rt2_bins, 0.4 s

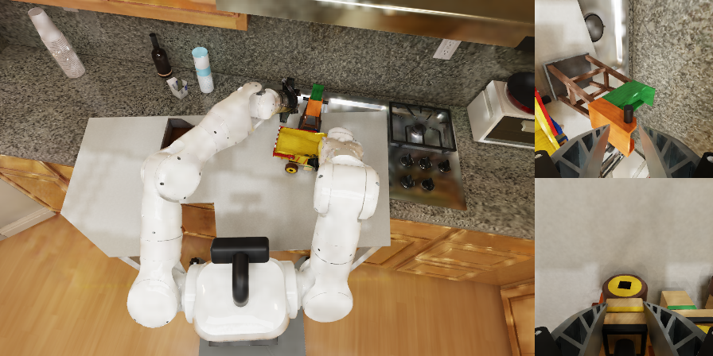R 461 -298 90, 27 -8 -96, 24 97 -1, 31. L 643 -191 274, 61 -53 -59, 62 -15 77, 27. Camera -117 -39 1085, 48 -3 -88, -3 -100 2

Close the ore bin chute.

0 130 137 128 128 128 128 255 115 175 126 125 137 132 172
